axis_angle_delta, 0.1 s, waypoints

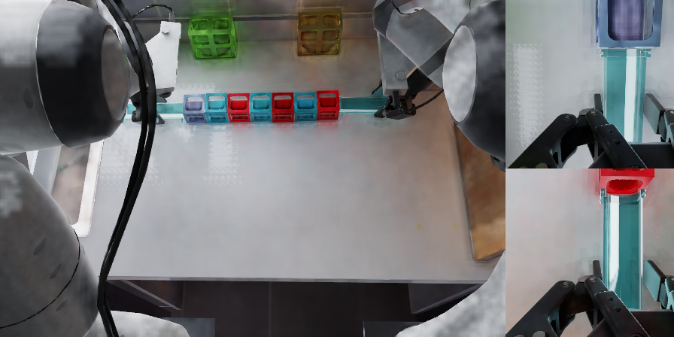R 499 -185 27, -1 38 -92, 100 2 0, 45. L 490 268 22, 0 -15 -99, -100 1 0, 45. Camera -2 2 912, 37 7 -92, 2 -100 -7

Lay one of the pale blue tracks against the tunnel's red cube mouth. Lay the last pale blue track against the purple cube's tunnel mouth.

right position: -0.1 0.0 0.1; rotation: 0.94 -0.32 -0.10 0.3; gripper: 6.6
left position: 0.1 0.0 0.0; rotation: 0.44 -0.85 0.30 0.3; gripper: 6.6
